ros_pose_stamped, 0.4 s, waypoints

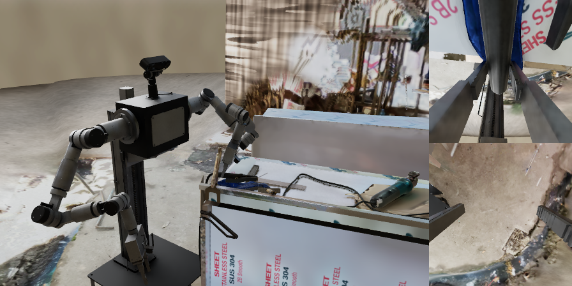R 405 -402 -145, 33 1 -95, 62 -76 21, 92. L 375 149 63, -28 -11 -95, 38 -92 0, 26. Base. Camera 1305 -1207 819, -55 76 -34, 81 59 0
right_pose: {position: {x: 0.4047, y: -0.4018, z: -0.1448}, orientation: {x: 0.924, y: 0.344, z: 0.156, w: 0.055}}
right_gripper: {position: 0.0920}
left_pose: {position: {x: 0.3748, y: 0.1486, z: 0.0632}, orientation: {x: 0.969, y: 0.192, z: -0.151, w: 0.029}}
left_gripper: {position: 0.0259}
base: {forward: 0.0000, left: 0.0000, turn_left: 0.000}

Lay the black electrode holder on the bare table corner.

right_pose: {position: {x: 0.4047, y: -0.4018, z: -0.1446}, orientation: {x: 0.924, y: 0.344, z: 0.156, w: 0.055}}
left_pose: {position: {x: 0.3382, y: 0.1388, z: 0.1352}, orientation: {x: 0.971, y: 0.186, z: -0.149, w: 0.029}}
left_gripper: {position: 0.0000}
base: {forward: -0.0001, left: 0.0000, turn_left: -0.001}
